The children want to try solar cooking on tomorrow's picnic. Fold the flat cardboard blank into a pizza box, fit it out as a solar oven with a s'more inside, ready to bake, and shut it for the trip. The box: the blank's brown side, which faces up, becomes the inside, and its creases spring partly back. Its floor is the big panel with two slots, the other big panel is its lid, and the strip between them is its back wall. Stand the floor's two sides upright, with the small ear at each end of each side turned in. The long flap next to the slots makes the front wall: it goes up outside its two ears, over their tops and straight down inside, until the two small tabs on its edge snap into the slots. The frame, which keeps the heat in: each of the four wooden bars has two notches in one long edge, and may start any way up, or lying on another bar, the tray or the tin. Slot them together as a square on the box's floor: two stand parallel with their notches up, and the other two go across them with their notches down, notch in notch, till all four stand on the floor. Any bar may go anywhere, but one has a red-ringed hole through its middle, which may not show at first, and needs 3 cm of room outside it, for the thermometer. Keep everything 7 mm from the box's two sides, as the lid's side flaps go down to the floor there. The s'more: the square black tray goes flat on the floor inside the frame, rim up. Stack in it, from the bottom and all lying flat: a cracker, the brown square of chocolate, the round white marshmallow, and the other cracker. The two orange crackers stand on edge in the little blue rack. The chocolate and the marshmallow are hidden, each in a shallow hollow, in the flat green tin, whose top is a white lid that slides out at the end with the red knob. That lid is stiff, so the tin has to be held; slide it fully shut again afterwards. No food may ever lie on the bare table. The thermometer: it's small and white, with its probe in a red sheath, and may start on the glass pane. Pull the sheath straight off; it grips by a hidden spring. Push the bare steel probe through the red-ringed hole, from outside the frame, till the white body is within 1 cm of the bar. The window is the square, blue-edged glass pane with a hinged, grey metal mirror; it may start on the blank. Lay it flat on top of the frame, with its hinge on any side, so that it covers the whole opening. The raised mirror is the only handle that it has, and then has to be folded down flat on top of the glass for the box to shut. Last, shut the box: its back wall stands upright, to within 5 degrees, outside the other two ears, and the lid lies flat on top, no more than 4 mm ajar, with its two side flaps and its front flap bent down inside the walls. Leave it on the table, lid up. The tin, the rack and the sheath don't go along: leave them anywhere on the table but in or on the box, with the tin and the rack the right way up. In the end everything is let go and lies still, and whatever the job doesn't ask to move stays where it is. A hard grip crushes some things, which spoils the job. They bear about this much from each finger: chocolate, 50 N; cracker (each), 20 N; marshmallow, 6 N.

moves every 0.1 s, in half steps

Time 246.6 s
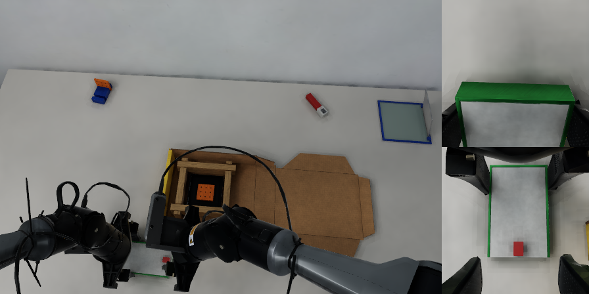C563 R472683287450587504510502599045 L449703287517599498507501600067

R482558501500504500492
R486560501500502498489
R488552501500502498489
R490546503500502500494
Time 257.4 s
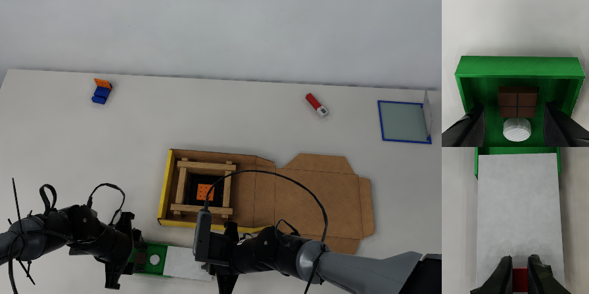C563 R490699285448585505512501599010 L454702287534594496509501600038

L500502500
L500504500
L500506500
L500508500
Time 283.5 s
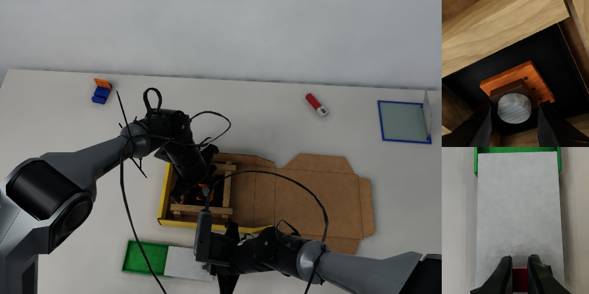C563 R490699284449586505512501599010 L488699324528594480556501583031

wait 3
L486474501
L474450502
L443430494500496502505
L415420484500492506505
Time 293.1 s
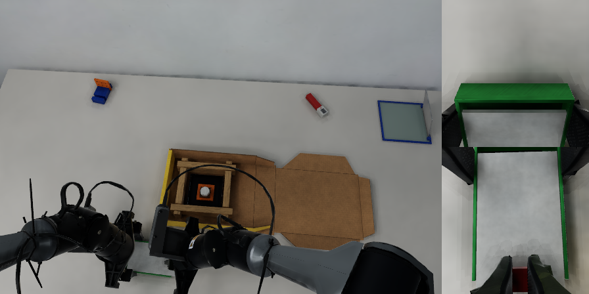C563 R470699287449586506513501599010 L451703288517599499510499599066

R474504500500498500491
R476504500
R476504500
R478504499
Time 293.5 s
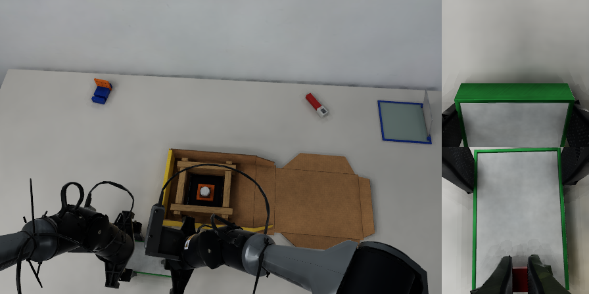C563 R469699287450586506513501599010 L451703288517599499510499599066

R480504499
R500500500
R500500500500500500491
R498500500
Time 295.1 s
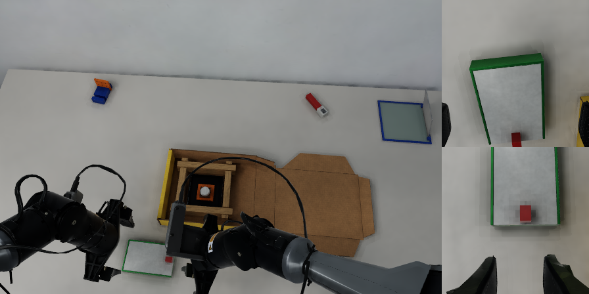C563 R481688284453588503512502599030 L447687289519598502520495598084

R492472507502500506500 L513466579518532499500
R492472507503502508500 L511472581516532501495
R492476507502502506500 L508472584518532503495
R492482507 L505474578516530503500
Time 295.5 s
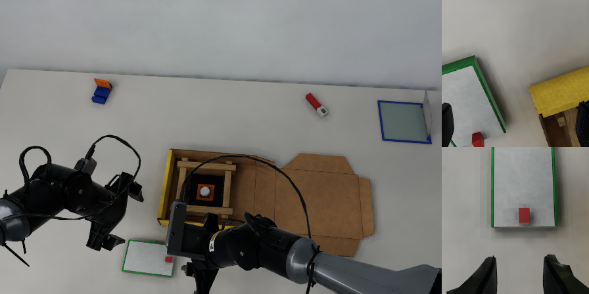C563 R481686285452587504512502599030 L450683305521597509539484591080

R492488505 L503476580516530503500
R496494502 L502476586518532503500
L499476580516530503500
L495476582518530505495
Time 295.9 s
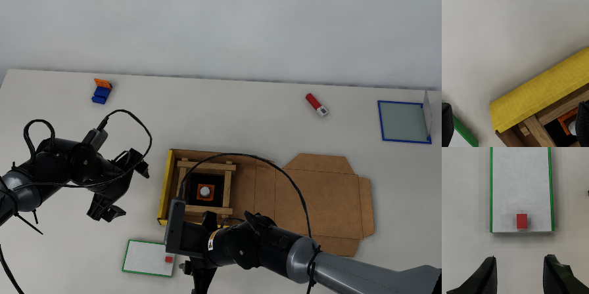C563 R480684285451587505512502599030 L451681318522597514554477581079

L494478585518530505495
L493478579516528505500
L489480581516530507500
L486478585518530507500
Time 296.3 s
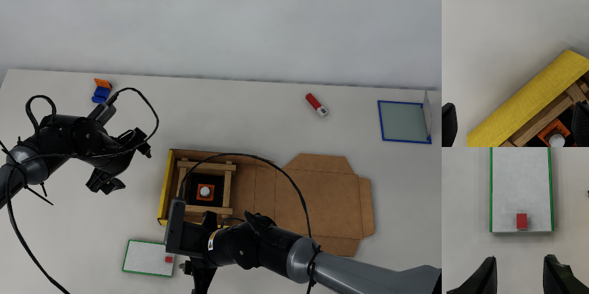C563 R480685285451587505512502599030 L451679331522596518567472569075

L485480579518528507500
L481482579519528509500
L479482584519530509500
L479480580519528509500
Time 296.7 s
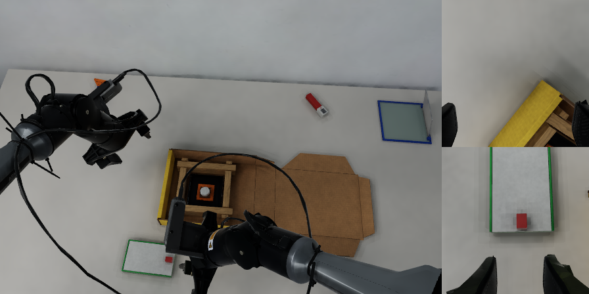C563 R480685285451587505512502599030 L449678344522595523578469554075

L475480580519528511494
L471482582519528511494
L471484574519526511500
L465484576519528513500
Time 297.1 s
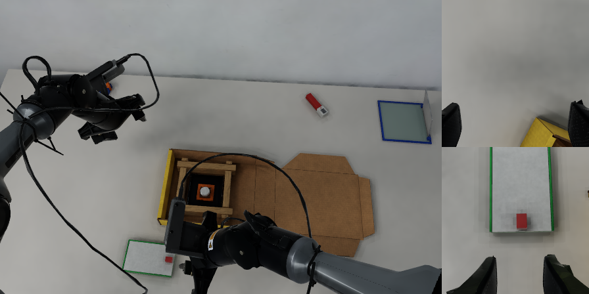C563 R480685285451587505512502599030 L445678357521594528587469539070

L463484579519528515500
L465484574519526513500
L461486573519526515500
L455486575519528517500
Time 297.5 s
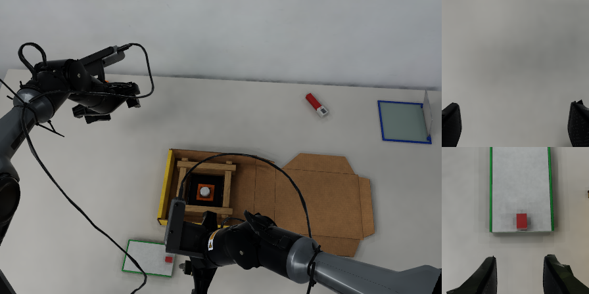C563 R480685285451587505512502599030 L441678367520592533593472525070

L458484569519526515500
L452484569519526517494
L447486574519528519494
L452486565517524517500
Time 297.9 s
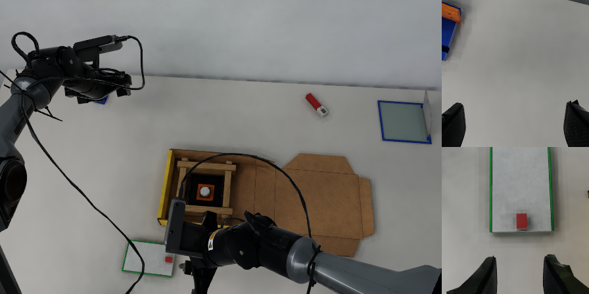C563 R480685285451587505512502599030 L434679380518590539598479505065

L446488564517524519500
L448488560515524519500
L448488556515524519500
L460486537511516513500
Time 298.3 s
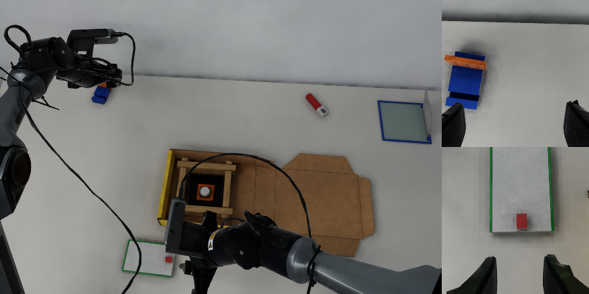C563 R480685285451587505512502599030 L427680389515589543599487491065

L466486528509512511500
L468484526509512511500
L468484526509510511500
L468484524509510509500
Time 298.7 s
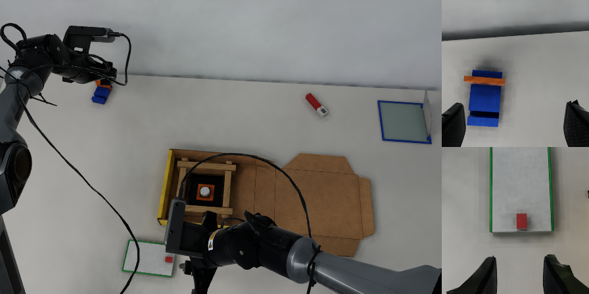C563 R480685285451587505512502599030 L424681393514588545598492484065

L471484520507508508500
L475484518507506508500
L477484518506506506500
L479482517506506506500
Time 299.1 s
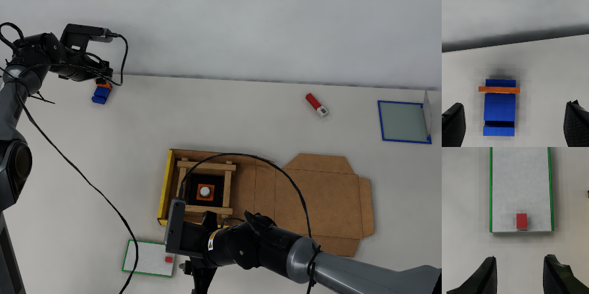C563 R480685285451587505512502599030 L421682395513588546598496480065

L477482518507506508500
L483480511506502504500
L486480507
L488480505
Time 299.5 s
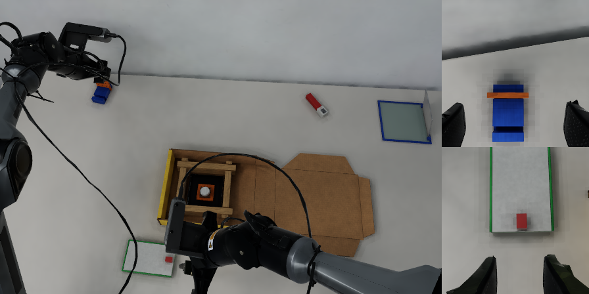C563 R480685285451587505512502599030 L420682396513587547597498478065

L488480505
L490480505
L490480505
L492482505
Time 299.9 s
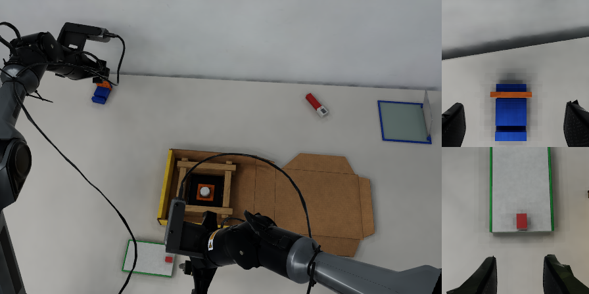C563 R480685285451587505512502599030 L419682396513587547598498478065

L496482504
L498484504
L500488502
L500492500
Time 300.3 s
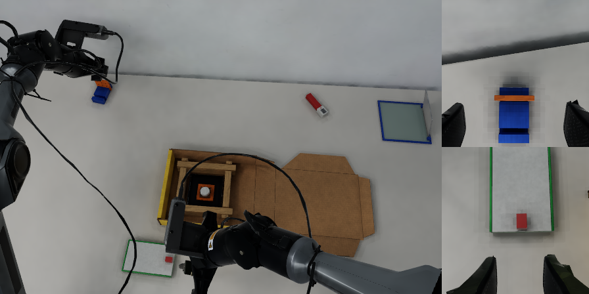C563 R480685285451587505512502599030 L419680397512587548598498478065

hold
hold
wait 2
L501530508498502502493
L503552514498502502493
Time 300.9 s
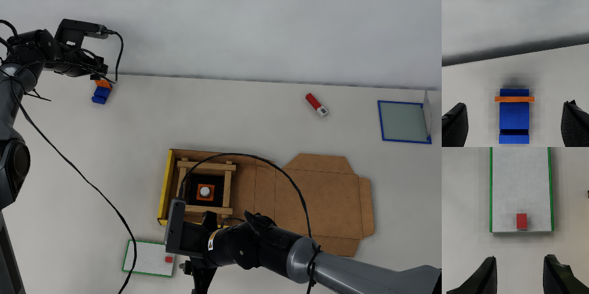C563 R480685285451587505512502599030 L419680397512586549598498478060

L503566520
L503566518
L503556516
L505546514
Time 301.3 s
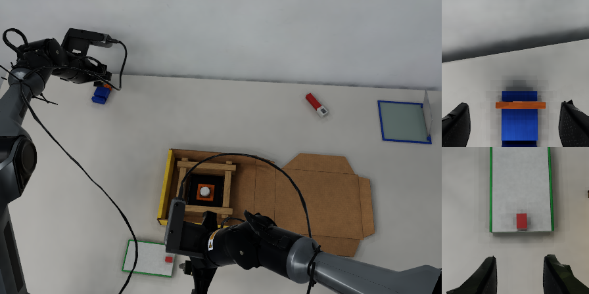C563 R480685285451587505512502599030 L418689399512587547598499478058

L505540514
L507536512
L509532509
L509530507
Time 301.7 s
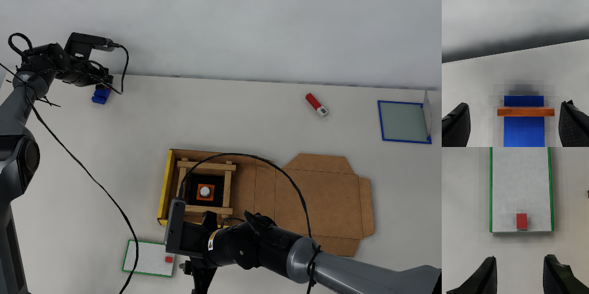C563 R480685285451587505512502599030 L418693400511587547598500478058

L511528507
L511530507
L510530505
L510526505
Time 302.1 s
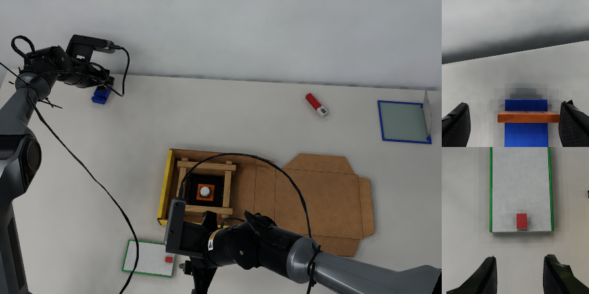C563 R480685285451587505512502599030 L418695401511587548598500478058

L510520503
L510516503
L510514503
L510514503
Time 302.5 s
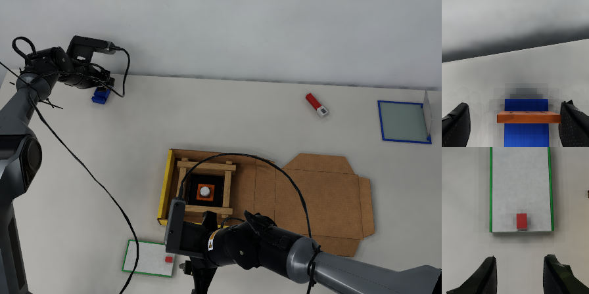C563 R480685285451587505512502599030 L418696401511587548598500478058

L510514503
L510510501
L506506502
hold
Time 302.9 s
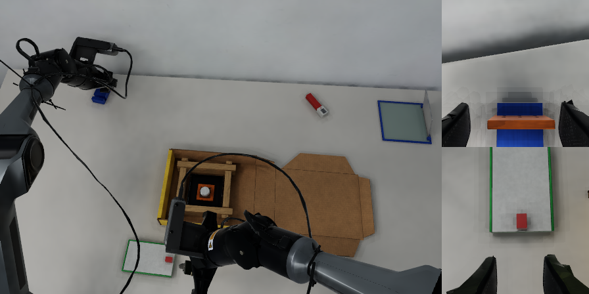C563 R480685285451587505512502599030 L419697401512587548597499478058

hold
L500500500500500500495
L500500500500500500495
L500500500500500500494
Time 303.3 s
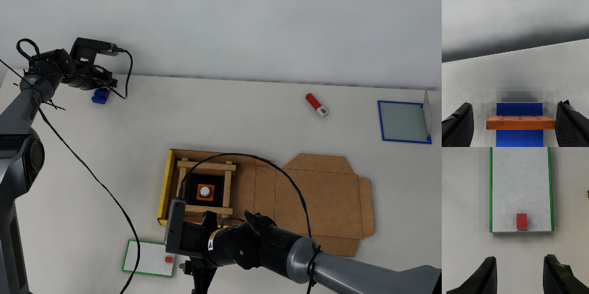C563 R480684285451587505512502599030 L419698401512587548597499478053

L500500500500500500494
L500500500500500500494
L500500500500500500494
L500500500500500500494
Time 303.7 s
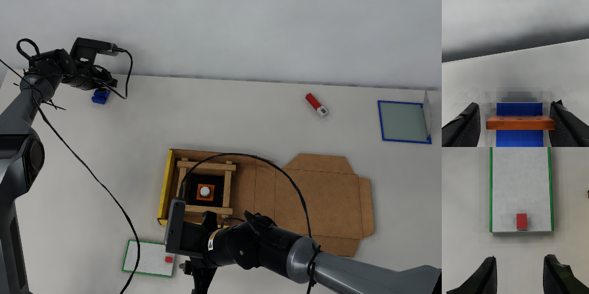C563 R480684285451587505512502599030 L419698401512587548597499478044

L500500500500500500494
L500500500500500500494
L500500500500500500494
hold
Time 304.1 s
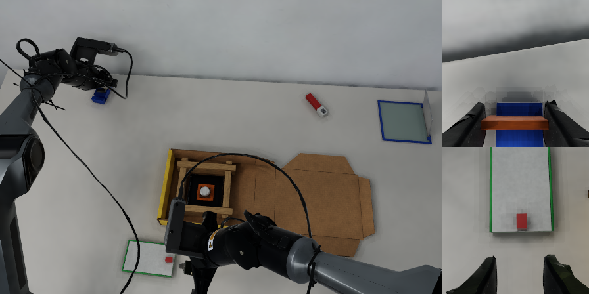C563 R480685285451587505512502599030 L419698401512587548597499478038

hold
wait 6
R501500516492512503500 L500490500
R502500532482524505500 L500480500
R503498544474532506505 L500472498
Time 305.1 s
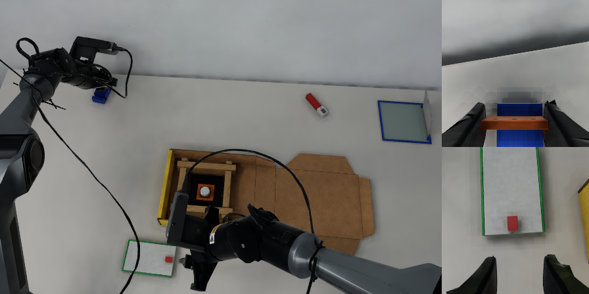C563 R480683288449586505519505598031 L419697402512587548597499478038

R501502546468536506505 L500466496
R501504544466538506505 L505442492498504500500
R503504542466538508500 L511418487498506498500
R503502540468536508500 L534430474498516496500
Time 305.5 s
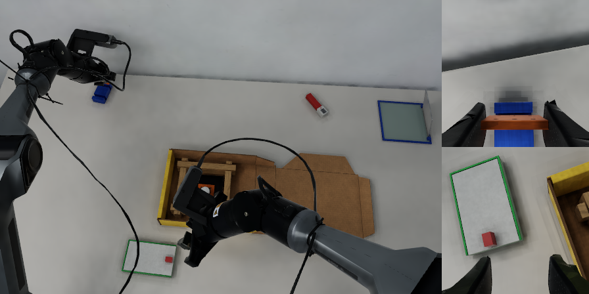C563 R480682296446584502538522590037 L421689401514587547597498475038

R503502540470532508500 L558452460496528494500
R502504532474526506500 L561478460494530494500
R502502532474524508505 L569496449491532493500
R502502534475526510505 L570502443491534491500
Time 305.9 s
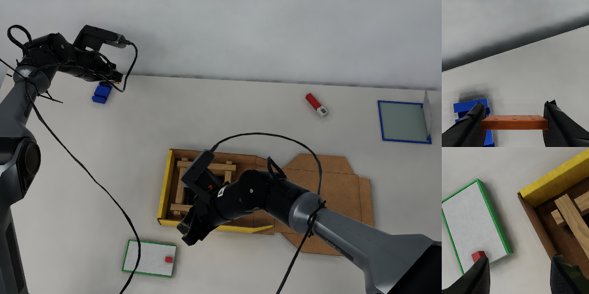C563 R481680303443582501550534580040 L430685396524587544592494460038

R502502530477522510500 L563498448493530492500
R502500534477524510500 L565492448495532490500
R502496538475524512500 L568490443495534490500
R502498534477524510500 L561490448497532490500
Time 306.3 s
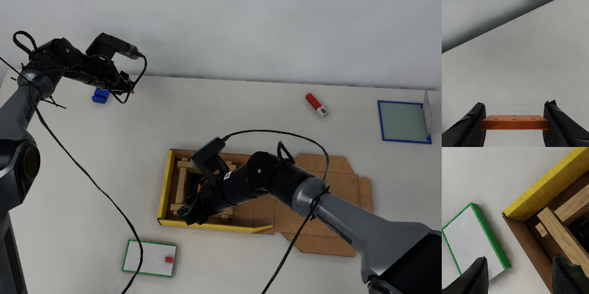C563 R481679309438578501558545568041 L441684390536586537583489445038

R504496536477524512506 L564488444497534490500
R505494540475524514506 L568486439499534488500
R504496538477522514500 L562486442499532488500
R507494540477522514500 L564482440501532486500
